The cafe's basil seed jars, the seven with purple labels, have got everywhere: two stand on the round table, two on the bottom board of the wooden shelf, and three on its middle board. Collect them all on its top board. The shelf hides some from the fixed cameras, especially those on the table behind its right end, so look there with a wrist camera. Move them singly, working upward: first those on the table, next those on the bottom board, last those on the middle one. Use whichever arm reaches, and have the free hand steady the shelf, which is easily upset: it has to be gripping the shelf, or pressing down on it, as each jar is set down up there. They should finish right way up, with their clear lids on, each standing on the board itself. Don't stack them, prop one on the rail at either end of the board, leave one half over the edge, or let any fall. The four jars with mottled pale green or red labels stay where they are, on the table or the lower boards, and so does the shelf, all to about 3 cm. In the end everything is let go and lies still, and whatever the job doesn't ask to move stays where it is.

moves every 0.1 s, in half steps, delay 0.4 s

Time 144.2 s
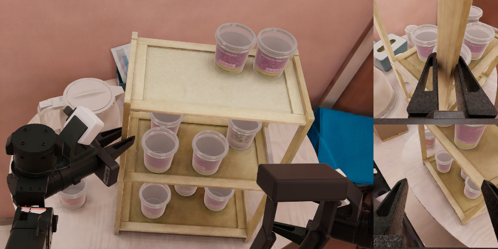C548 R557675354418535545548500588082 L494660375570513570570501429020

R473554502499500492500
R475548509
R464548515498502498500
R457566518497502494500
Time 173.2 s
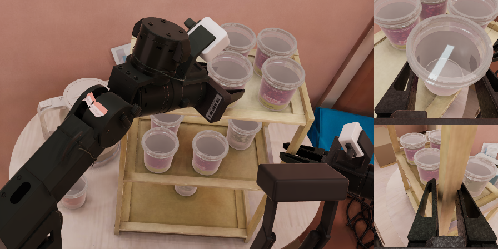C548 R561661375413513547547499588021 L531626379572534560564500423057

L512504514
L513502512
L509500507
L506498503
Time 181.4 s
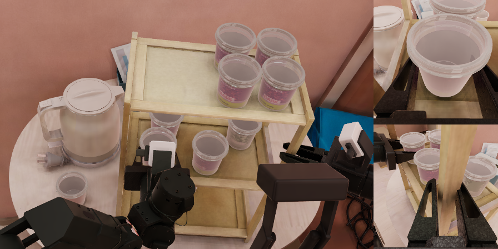C548 R561661375413513547547499588021 L507681384498521598600500502058

L502488500
L502480500
L502472500
L502478500
L502488500
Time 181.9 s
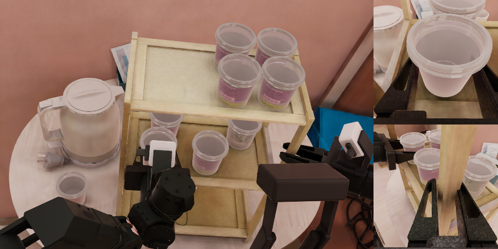C548 R561661375413513547547499588021 L507681384498521598600500502058

hold
hold
hold
hold
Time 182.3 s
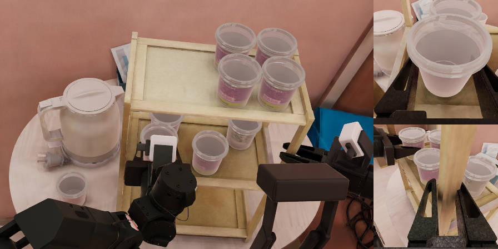C548 R561661375413513547547499588021 L507678384498521598600500502058

hold
L504490488500506500490
L507480477500514500490
L511466463502524500490
L512460455502528500490
L509454447500532498490
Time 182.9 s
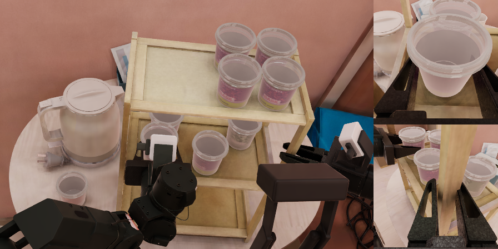C548 R561661375413513547547499588021 L507677384499521598600500502058

L510452441500536498490
L504446438502538498490
L500446437500540498490
L494442441500538498490
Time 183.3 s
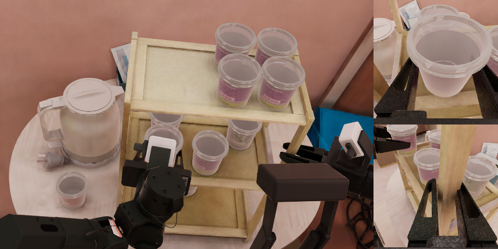C548 R561661375413513547547499588021 L509672379512521597599500488057

L491436444502536498490
L492426455502536498490
L493416463500536498490
L494404481503530496490
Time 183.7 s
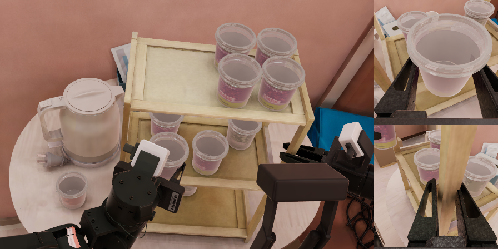C548 R561661375413513547547499588021 L511663367538522590592500461057

L497398494502528498490
L500402514502524498490
L502408533500520500490
L500424559500520500490
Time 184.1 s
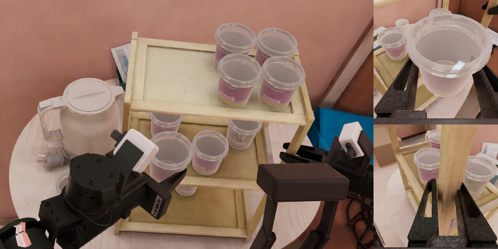C548 R561661375413513547547499588021 L511648355565522573574500433057

L498434578502522500490
L492466592500516502490
L491488594498512500490
L492498586498514500490
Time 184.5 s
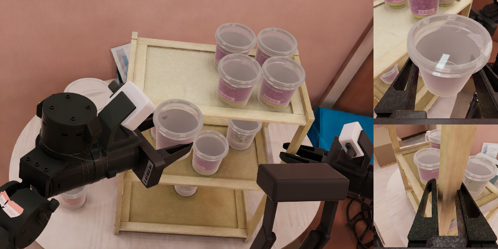C548 R561661375413513547547499588021 L513629356580521556557500418057

L495502556498508502490
L499508554500506500490
L505508555502512500490
L504514561500512500490
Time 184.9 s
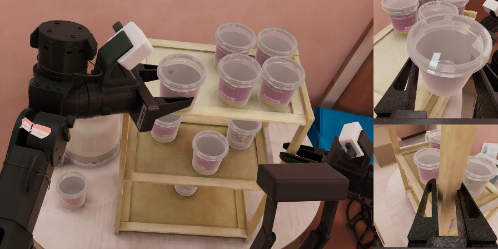C548 R561661375413513547547499588021 L512622371588520544545500410057

L510522558496506499490
L517518541498504500490
L521510527
L519508523502504500490
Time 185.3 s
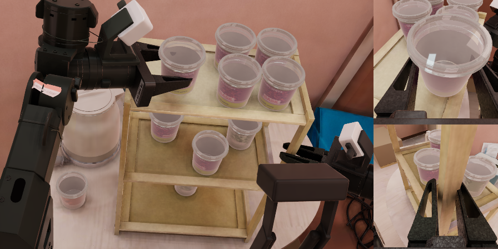C548 R561661375413513547547499588021 L513623381591520537537501407057

L512506514
L513506512
L513506510
L515506508
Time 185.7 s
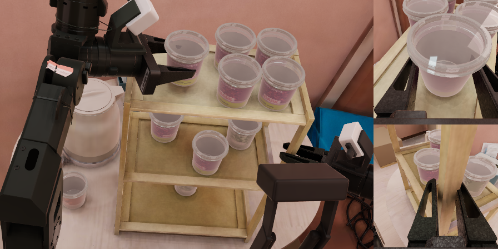C548 R561661375413513547547499588021 L515626388592521534534500406057

L515506508
L515508508
L515510510
L509508507
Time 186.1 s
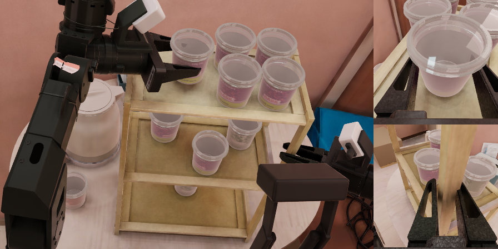C548 R561661375413513547547499588021 L517627390592521533534500406057

L505506505
L502502502
L502502502
L502504502
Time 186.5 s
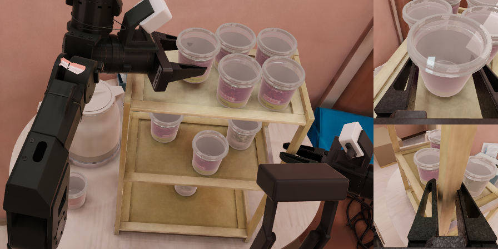C548 R561661375413513547547499588021 L520627391592520533534501406057

L502504502
L502504502
L502502502
L502502502
L502504502
L502504502
L502504502
L502502502
L502502502
L502504502
L502504502
L502502502
L502502502
L502504502
L502504502
L502504502
L502504502
L502504502
L502502502
L502502502
L506508503
L507514505
L508516503
L508512503
L508506501
L506506501
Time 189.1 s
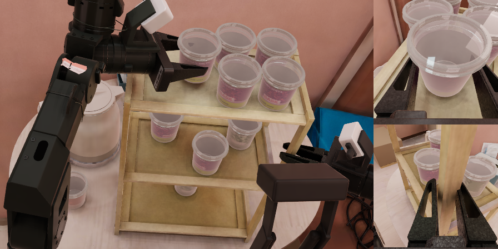C548 R561661375413513547547499588021 L520627392592520533534501406057

L504510501
L502508500500502500514
L502506500500502500510
L500504502500500500506
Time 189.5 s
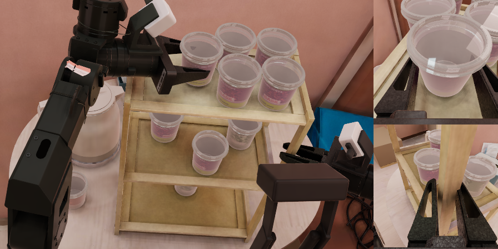C548 R561661375413513547547499588021 L521630392592521533534501406057

hold
hold
hold
hold
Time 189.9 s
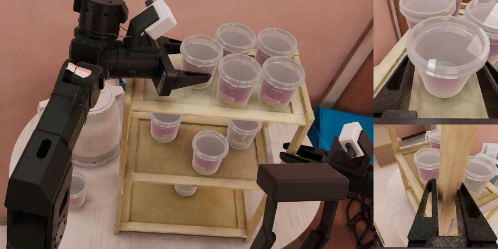C548 R561661375413513547547499588021 L522631392592521533533501406067

L482500496
L467498490
L451486477500496500500
L446476466498494500500
L464460451500488498500
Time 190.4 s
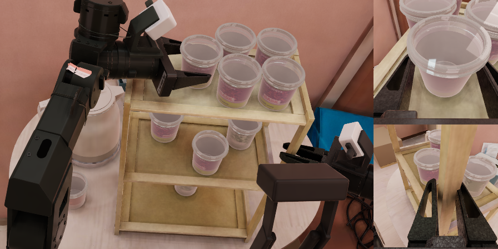C548 R561661375413513547547499588021 L521631392592520532533501406067

L485450444502484498500
L503452430504484499510
L512464429502482498510
L515476435502486498506
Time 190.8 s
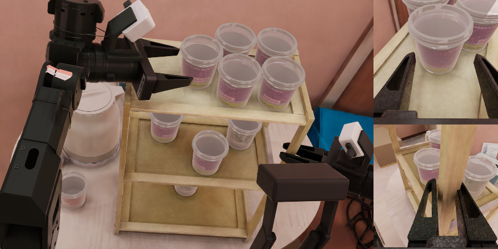C548 R561661375413513547547499588021 L513629387592521534535499406067

L514502437500488500507
L513526435500486500506
L513536437498488500500
L510544441500490500506
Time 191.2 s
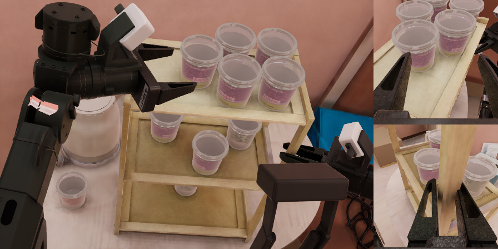C548 R561661375413513547547499588021 L513620375586519547548501412075

L507556448500490500506
L508558455496492501500
L510564467498490502500
L513570480500488500500
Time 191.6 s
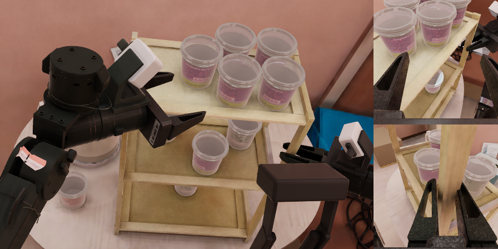C548 R561661375413513547547499588021 L514623365581519556556501417081

L512572483498490500500
L516570498498490500500
L518570513498486500500
L520576519498484502500
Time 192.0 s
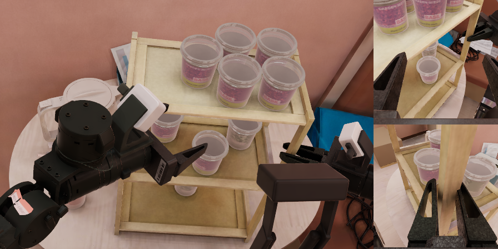C548 R561661375413513547547499588021 L515632358575517564565501424086

L523578523498484502500
L525576526498482502500
L525574528498482502500
L527572528498482502500
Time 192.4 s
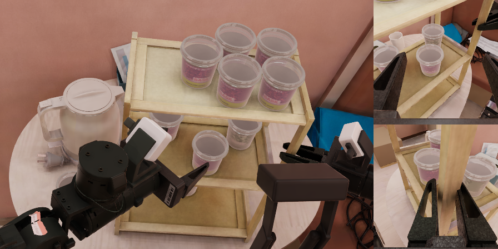C548 R561661375413513547547499588021 L517647359566517573574500433086

L522570529500482502500
L519558523499486504500
L516550518498488502500
L514540514498490500500
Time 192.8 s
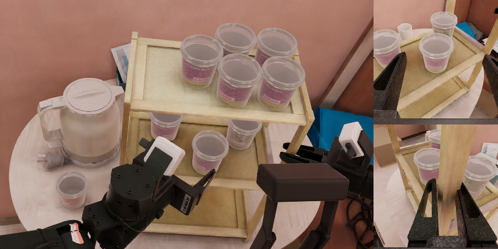C548 R561661375413513547547499588021 L521658364557517581582499442086

L511536512500492502500
L509530509500494502500
L505518507
L505516505500496500500
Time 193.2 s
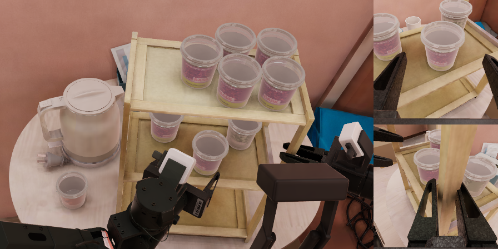C548 R561661375413513547547499588021 L524669369547517587588499452086

L505516507
L507520505498496502500
L505518505498494502500
L505516505
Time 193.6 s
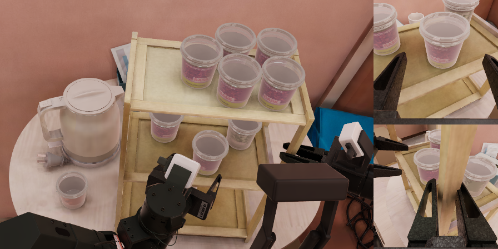C548 R561661375413513547547499588021 L525674372542517589590500457086

L505514505500498500500
L502510502
L502506502
hold
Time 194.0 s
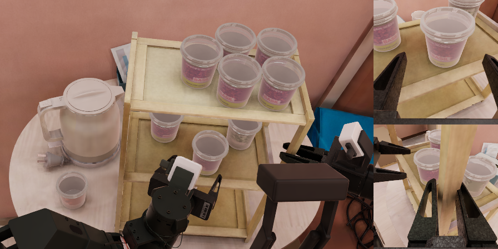C548 R561661375413513547547499588021 L526677373539517590592500460086

hold
hold
hold
L506504515
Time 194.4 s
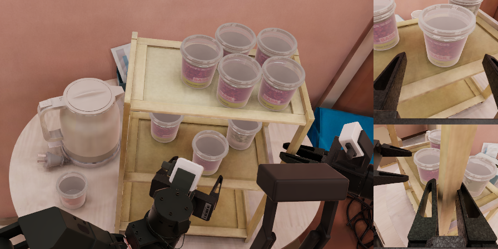C548 R561661375413513547547499588021 L527678373539517591592500461086

L510506528
L513508538
L515504540
L515502538
L514502534
L509500523
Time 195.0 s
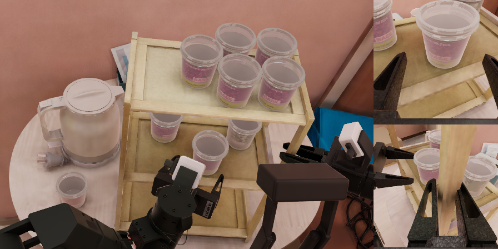C548 R561661375413513547547499588021 L528680376539518590592500461086

L506500519502498500486
L508500517502500500486
L504500513500500500469
L501500506500500500476
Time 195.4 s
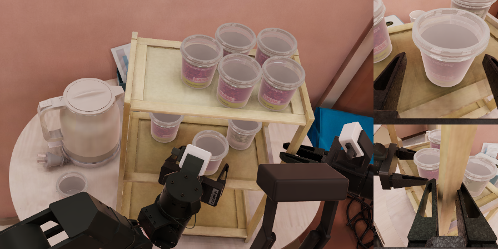C548 R561661375413513547547499588021 L531681383538518591592500461086

L500498502500500500487
L500498502500500500494
L500498502500500500494
L500498502500500500494
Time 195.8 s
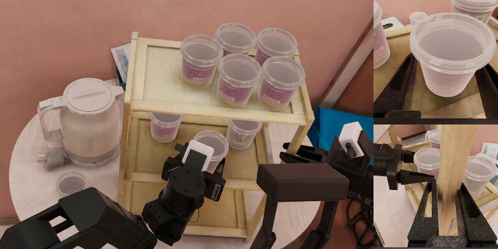C548 R561661375413513547547499588021 L532681385538517591592500461060

L500494502500500500504
L500488502
L500480500
L500472500
L500478500
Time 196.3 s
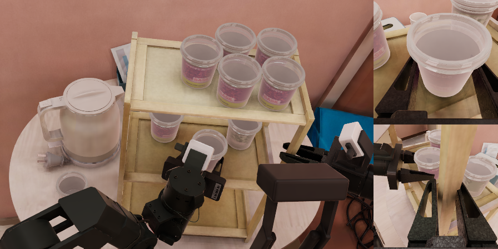C548 R561661375413513547547499588021 L532681385538517591592500461056

L500488500
hold
hold
hold
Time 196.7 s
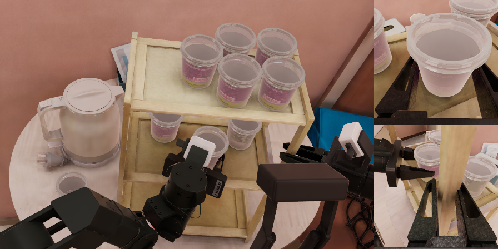C548 R561661375413513547547499588021 L532678385538518591592500461056

hold
hold
hold
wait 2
L492488485500506500500
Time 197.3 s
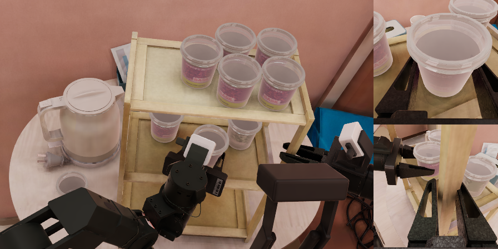C548 R561661375413513547547499588021 L532678385538518591592500461056

L486476470500512500500
L474458454502518500500
L467452443500522500500
L457444432500524500500
L452436423502528500500
L450428423502530498500
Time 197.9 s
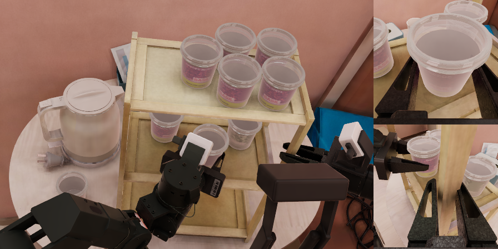C548 R561661375413513547547499588021 L531673382544517588590499456056

L447422426503528496500
L451410441502526498500
L456402452502524498500
L464390481503518496500
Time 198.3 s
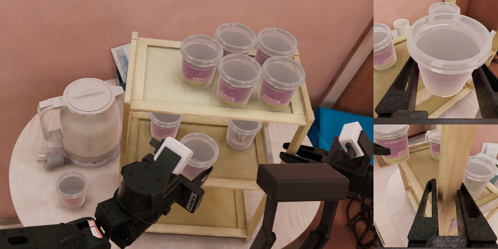C548 R561661375413513547547499588021 L524666369558519579581500441056

L472386500502516498500
L474392531502512500500
L473402549500508500500
L472420573500506500500
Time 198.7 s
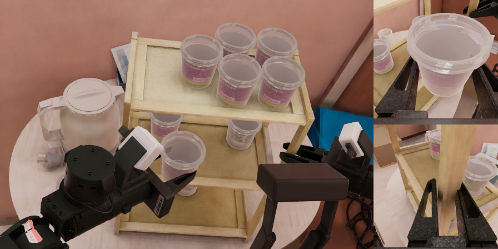C548 R561661375413513547547499588021 L515647355576518563564499423056

L473430583502508500500
L474454587500506500500
L479470584500506500500
L482478576500506500500
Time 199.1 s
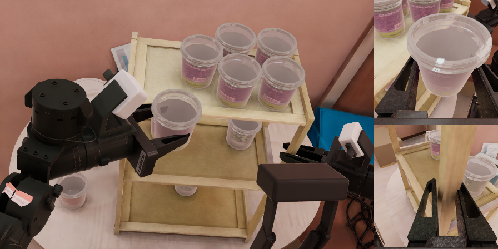C548 R561661375413513547547499588021 L511627358583517553554500416056

L480492576500508500500
L478508576500508500500
L475518577498506500500
L478528572498506500500
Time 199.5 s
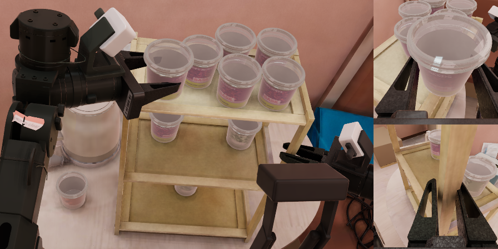C548 R561661375413513547547499588021 L507618373587517547548500412056

L483532564498506500500
L487532553498506500500
L496528542
L505524535498502500500
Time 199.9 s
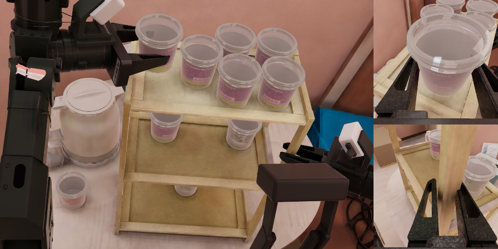C548 R561661375413513547547499588021 L503619387589517542542500409056

L509518525
L509518521500504500500
L512516518
L514514514
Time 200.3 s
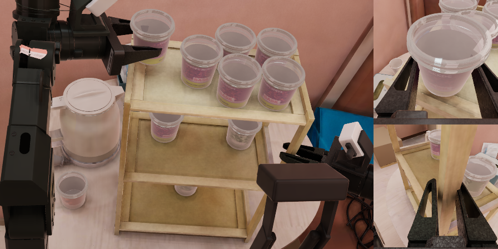C548 R561661375413513547547499588021 L501624396591517539539500408056

L515510510
L513510510
L515510510
L513510508
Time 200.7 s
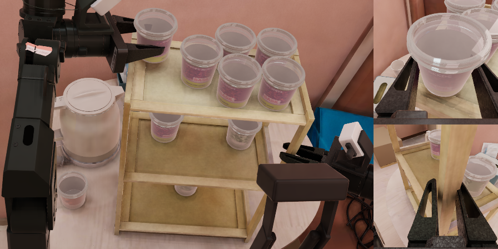C548 R561661375413513547547499588021 L503626400591517538538501408056

L507506505
L504504503
L504504503
L504504503
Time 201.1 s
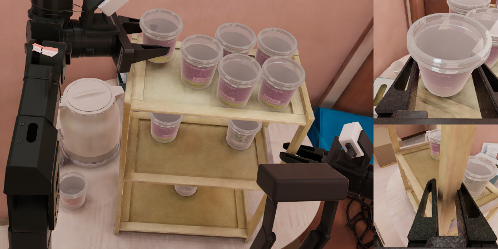C548 R561661375413513547547499588021 L505627401591517538538501408056

L502504502
L502504502
L502502502
hold
L502504502
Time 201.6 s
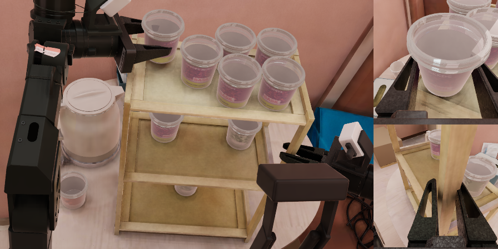C548 R561661375413513547547499588021 L505628402591517537538501407056

L502504502
L502504502
L502504500
L502504500
L502502502
L502502502
L502504502
L502504502
L502504502
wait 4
L504506501
L506512501
L506514501
L506508499
L506504499
L504506501
L502508498
L500506498500500502514
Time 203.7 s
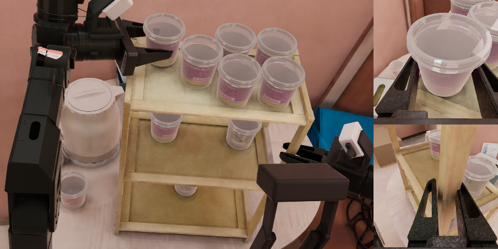C548 R561661375413513547547499588021 L506630402591517537538500407056

L500504498500500502511
L500502500498500500506
hold
hold
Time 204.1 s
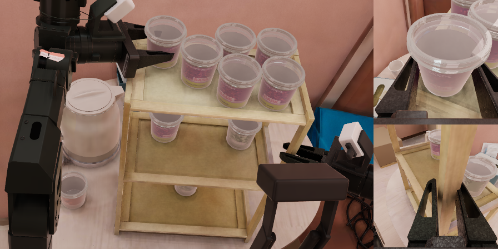C548 R561661375413513547547499588021 L507632403591517537538500407058

hold
L483500494
L464498485
L450488469500494502500
L448480455500492502500
L467478463
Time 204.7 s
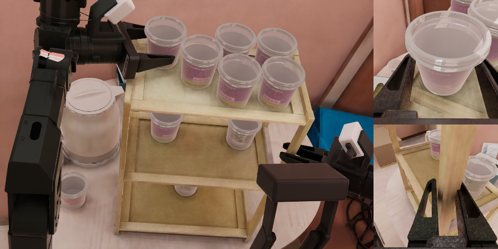C548 R561661375413513547547499588021 L507632402591518537538500407067

L489480458500490502505
L505484444497486504505
L510480441499488504500
L516482438502490502509
